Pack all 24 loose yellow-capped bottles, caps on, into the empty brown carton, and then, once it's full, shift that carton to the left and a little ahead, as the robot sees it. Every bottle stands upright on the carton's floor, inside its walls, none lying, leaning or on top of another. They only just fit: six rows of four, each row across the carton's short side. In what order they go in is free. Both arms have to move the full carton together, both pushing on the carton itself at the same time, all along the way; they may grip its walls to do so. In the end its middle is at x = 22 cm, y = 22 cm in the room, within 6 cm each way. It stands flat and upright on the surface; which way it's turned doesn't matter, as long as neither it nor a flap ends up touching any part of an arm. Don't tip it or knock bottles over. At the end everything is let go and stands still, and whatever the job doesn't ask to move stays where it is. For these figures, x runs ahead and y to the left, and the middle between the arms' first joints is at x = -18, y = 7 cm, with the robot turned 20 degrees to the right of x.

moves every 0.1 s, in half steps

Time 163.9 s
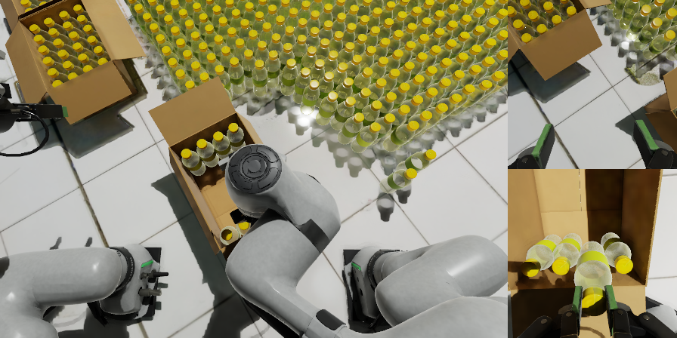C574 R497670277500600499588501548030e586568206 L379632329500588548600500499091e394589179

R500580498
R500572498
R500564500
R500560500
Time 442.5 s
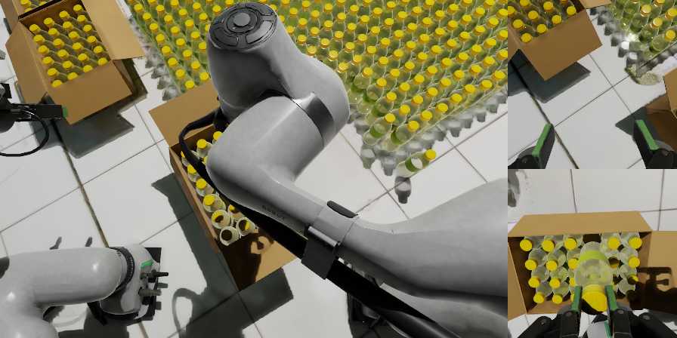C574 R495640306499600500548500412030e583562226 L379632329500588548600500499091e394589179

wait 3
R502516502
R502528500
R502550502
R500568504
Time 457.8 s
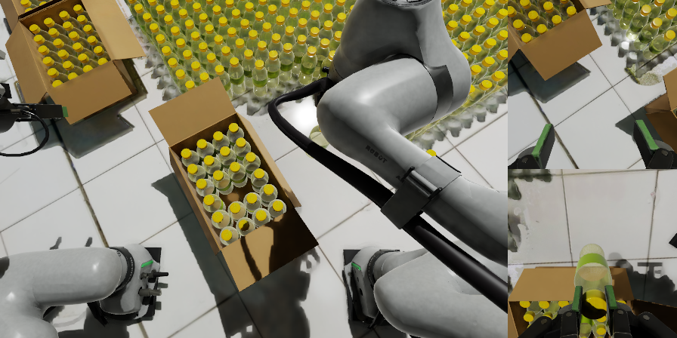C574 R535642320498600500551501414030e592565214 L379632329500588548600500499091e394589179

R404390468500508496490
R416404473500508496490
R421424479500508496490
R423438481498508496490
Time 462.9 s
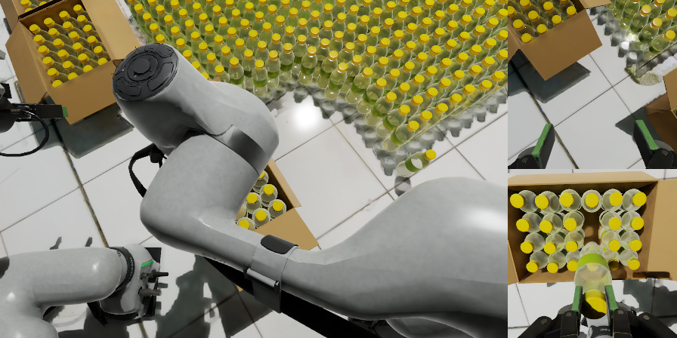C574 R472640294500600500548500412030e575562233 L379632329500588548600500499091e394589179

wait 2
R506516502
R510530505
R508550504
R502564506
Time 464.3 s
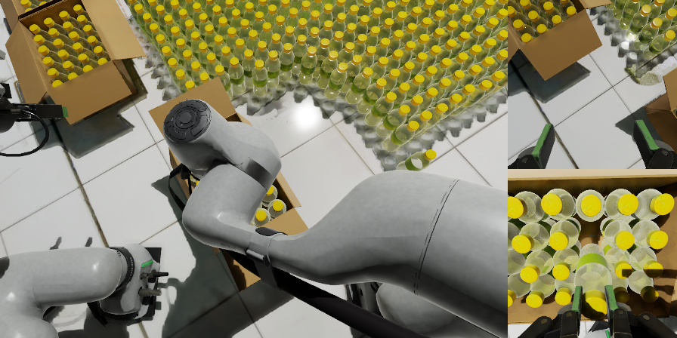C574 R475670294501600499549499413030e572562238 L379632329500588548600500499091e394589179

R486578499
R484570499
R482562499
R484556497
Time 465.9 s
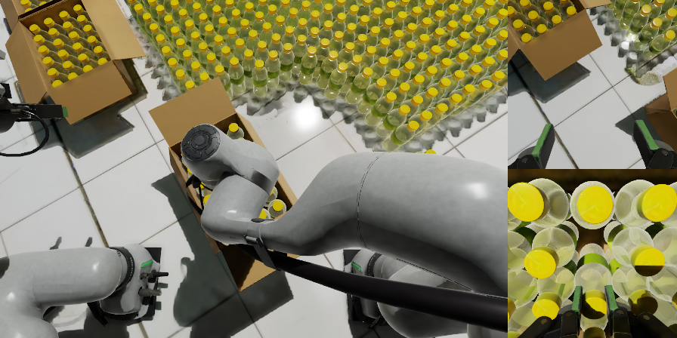C574 R475690295501600499549498413030e566564248 L379632329500588548600500499091e394589179

R484512497
R484510497
R484510497
R486510495
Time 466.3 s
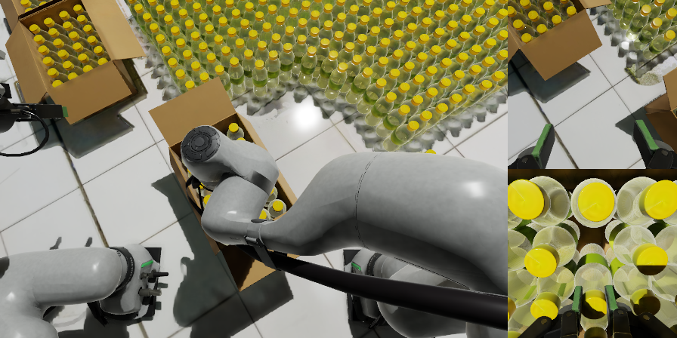C574 R474691295501600499548499412030e565565249 L379632329500588548600500499091e394589179

R490508495
R492504497
R494504498
R496504500
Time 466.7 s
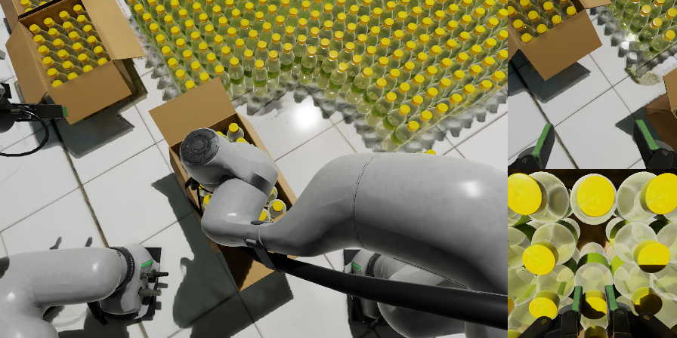C574 R474691294500600500548500412030e565565249 L379632329500588548600500499091e394589179

R496504500
R498504500
R498504500
R500504502
R500504502
R500504502
R500504502500500500514
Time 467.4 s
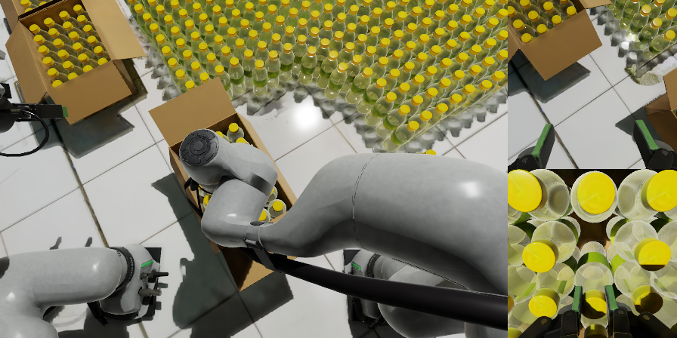C574 R473691294500600500548500412030e565565249 L379632329500588548600500499091e394589179

R500504502500500500508
R502504502500500500508
R504504500
R508502499
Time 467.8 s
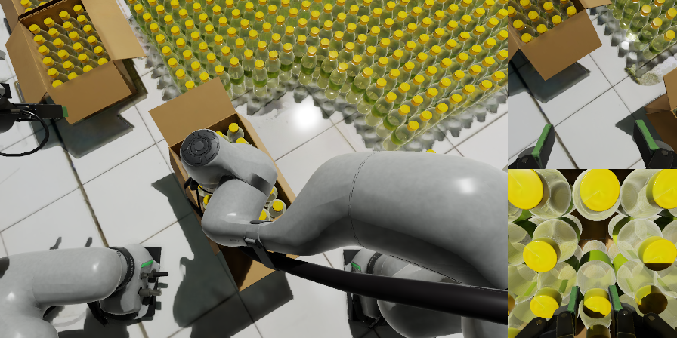C574 R472692294499600500548501412037e564565250 L379632329500588548600500499091e394589179

R508498499
R506496498
R506496498
R506496498
R506496498
R506496498
R506478498
R506462498
R506428500
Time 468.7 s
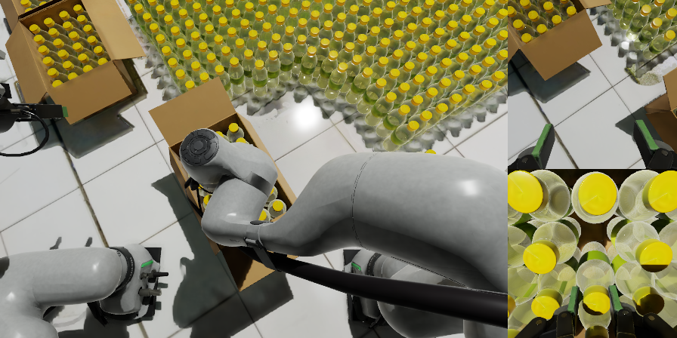C574 R473690294500600500548500412037e565565248 L379632329500588548600500499091e394589179

R506400500
R526400502
R546412503
R572442505
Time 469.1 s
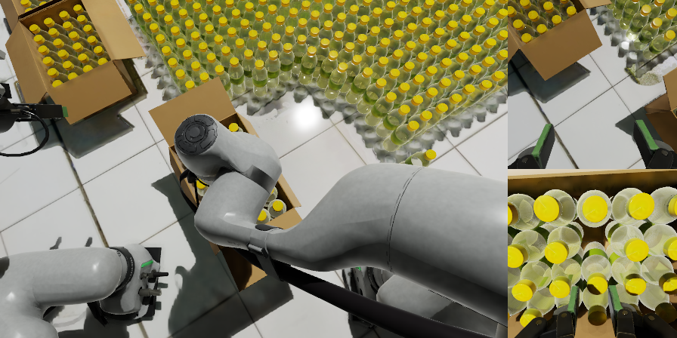C574 R476678296501600501546501411037e570563241 L379632329500588548600500499091e394589179

R590468504
R602488502496496502522
R606496503496496502522
R606498503498496502520
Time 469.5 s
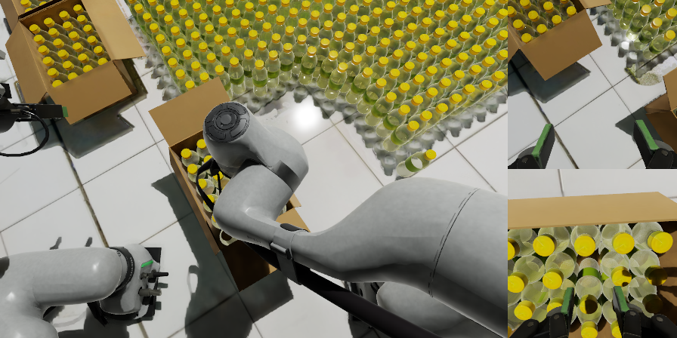C574 R490675299501600501546500411053e577562233 L379632329500588548600500499091e394589179

R606496503498496504511
R604496503
R606496503498496504500
R604496505
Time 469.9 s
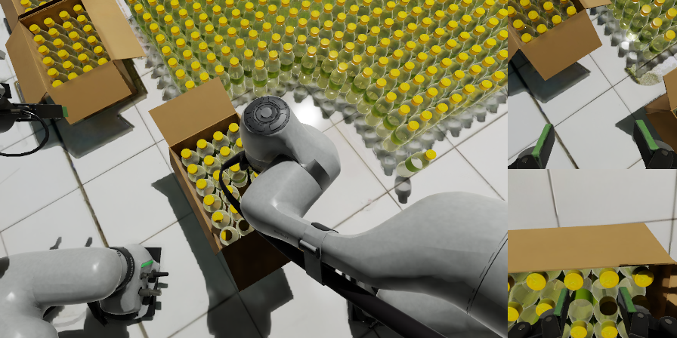C574 R504675301501600500546500411059e583562225 L379632329500588548600500499091e394589179

R604496505
R604496507
R604496507
R604496507
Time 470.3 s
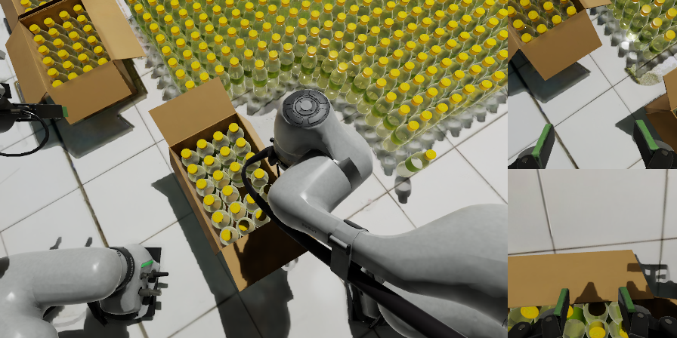C574 R518675303501600500546499411059e589564219 L379632329500588548600500499091e394589179

R604496507
R604496509
R606496511
R607496513502494500500
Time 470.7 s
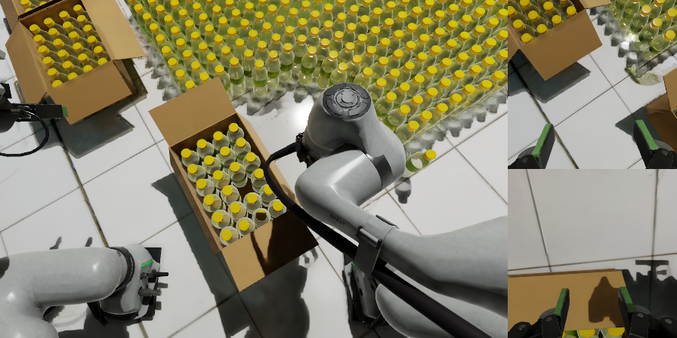C574 R532675305500600499546499411059e593566212 L379632329500588548600500499091e394589179

R607496513502494500500
R608496511502494500500
R608496511
R608496511
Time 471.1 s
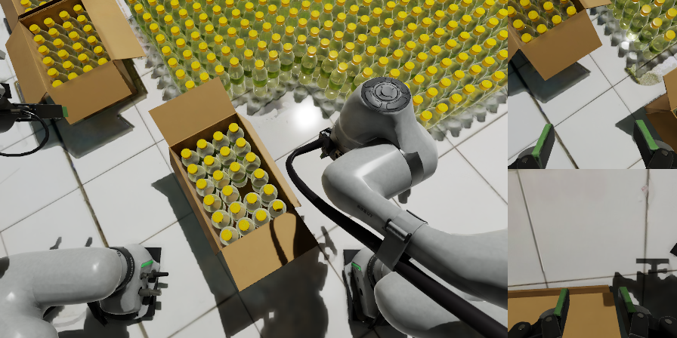C574 R547675307500600499546499411059e596568207 L379632329500588548600500499091e394589179

R608496511
R606496511
R606498511
R605498513
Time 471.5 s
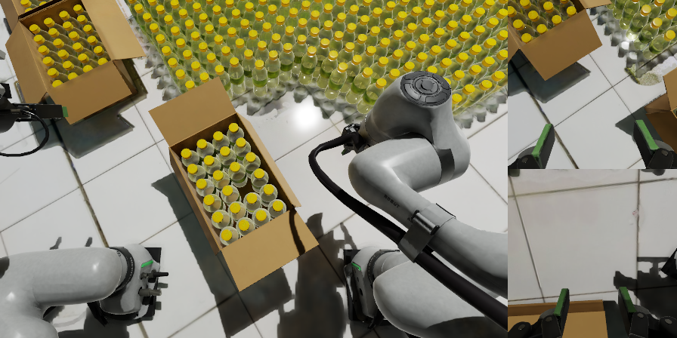C574 R561675309500600499546499411059e597570202 L379632329500588548600500499091e394589179

R605498513
R606496511
R604496511
R604496511
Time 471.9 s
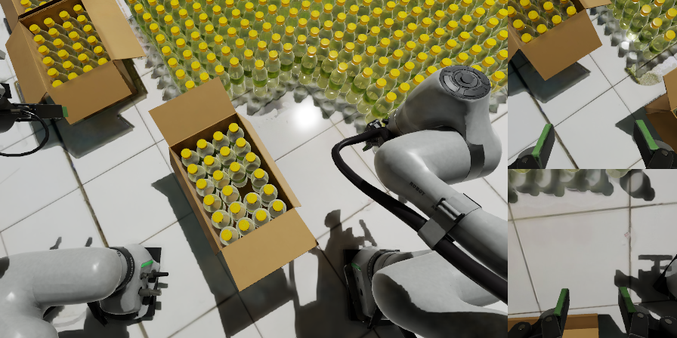C574 R576675312500600500546500411059e596571200 L379632329500588548600500499091e394589179

R604498511
R604498511
R605496515
R605496519
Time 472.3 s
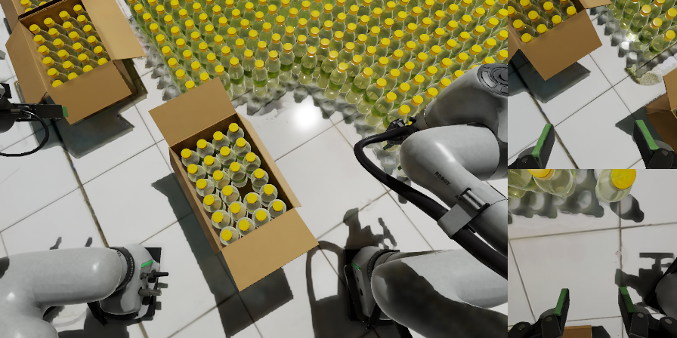C574 R590676313499600500546500411059e595571200 L379632329500588548600500499091e394589179

R607498523
R607502525
R607506527
R581506525
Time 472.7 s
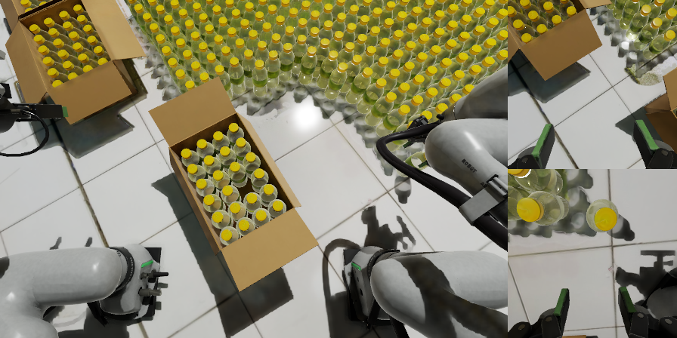C574 R603676314499600499546500411059e594570202 L379632329500588548600500499091e394589179

R575510525
R569512524
R569512524
R557508520
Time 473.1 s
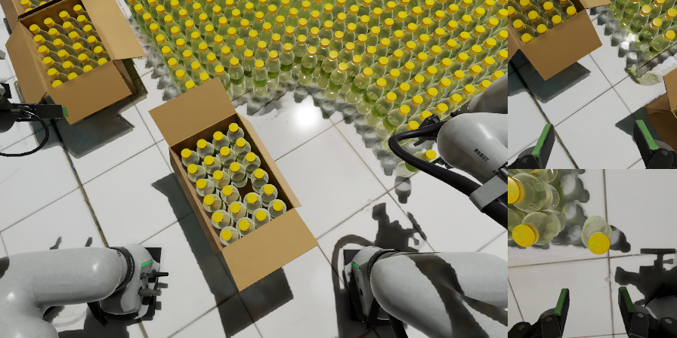C574 R611678316499600499546500411059e594568206 L379632329500588548600500499091e394589179

R553508519
R547508517
R547508517
R539506515
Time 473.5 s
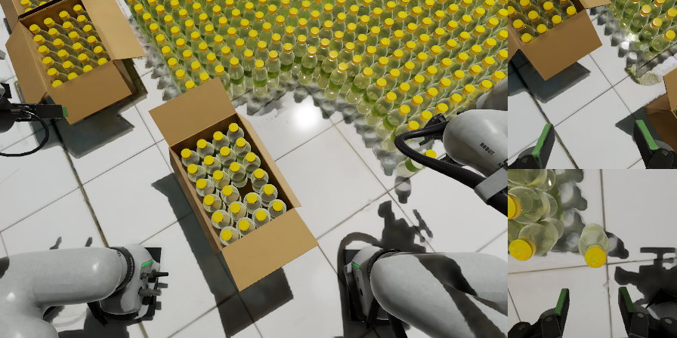C574 R615679317499600499546500411059e594567209 L379632329500588548600500499091e394589179

R537506514
R535508514
R535510514
R537510514
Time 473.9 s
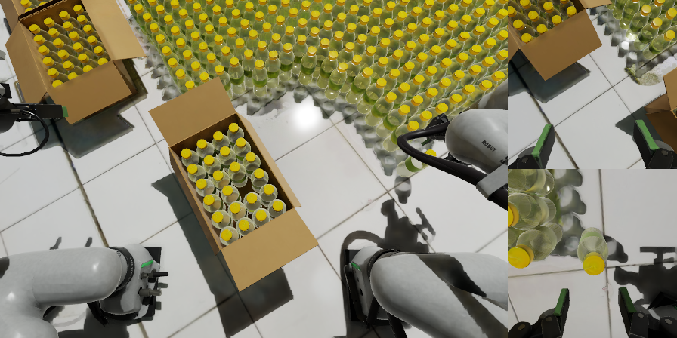C574 R617680317499600499546500411059e595566211 L379632329500588548600500499091e394589179

R535508514
R531506512
R527502512
R523500511
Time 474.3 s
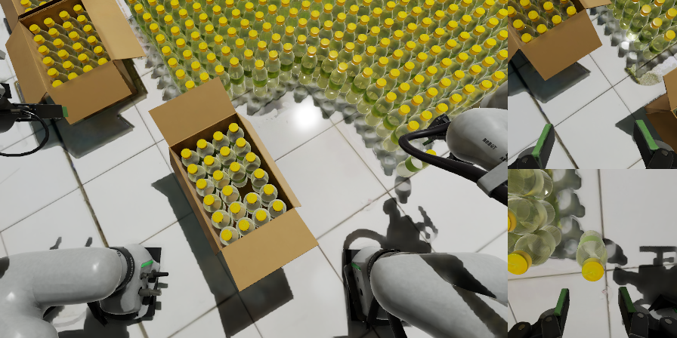C574 R618681317498600499546499411059e595566212 L379632329500588548600500499091e394589179

R521500511
R521498511
R521498509
R518500507
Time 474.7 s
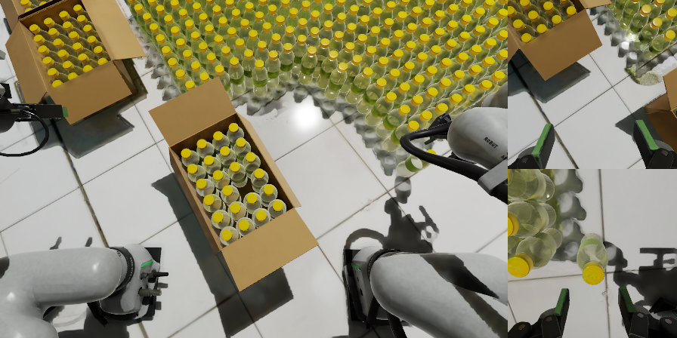C574 R620681318499600500547500412059e594566213 L379632329500588548600500499091e394589179

R512500505
R504500504
hold
hold
